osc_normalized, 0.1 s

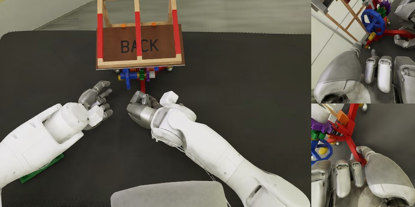R 522 84 40, 86 7 -51, 8 -100 1, 12, tips -45 -81 193, -43 -98 193, -28 -73 100, -8 -77 94, 10 -85 84. L 531 190 94, 74 -66 -12, -18 -2 -98, 29, tips -50 73 194, -48 111 192, -28 77 99, -7 79 94, 11 85 83. Camera 170 35 1015, 32 1 -95, 2 -100 0

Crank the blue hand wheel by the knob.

[0.000, 0.000, 0.000, 0.000, 0.000, 0.000, 1.00, 0.000, 0.000, 0.000, 0.000, 0.000, 0.000, 0.000, 0.000, 0.000, 0.000, 0.000, 0.000, 0.000, 0.000, 0.000, 0.023, -0.021, -0.003, 0.000, 0.000, 0.000, 0.33, 0.000, 0.000, 0.000, 0.000, 0.000, 0.000, 0.000, 0.000, 0.000, 0.000, 0.000, 0.000, 0.000, 0.000, 0.000]
